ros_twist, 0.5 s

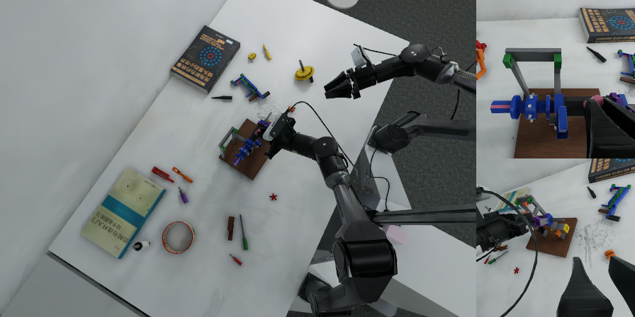R 274 -249 200, 68 51 -53, 27 -84 -47, 33. L 392 -40 158, 81 -6 -58, -8 -100 0, 10. Camera 321 237 876, 13 -22 -97, -87 -49 0

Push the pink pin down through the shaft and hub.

right_twist: {linear: {x: 0.000, y: 0.000, z: 0.000}, angular: {x: 0.00, y: 0.00, z: 0.00}}
right_gripper: {position: 0.033}
left_twist: {linear: {x: 0.001, y: -0.002, z: -0.015}, angular: {x: -0.02, y: -0.01, z: 0.00}}
left_gripper: {position: 0.000}
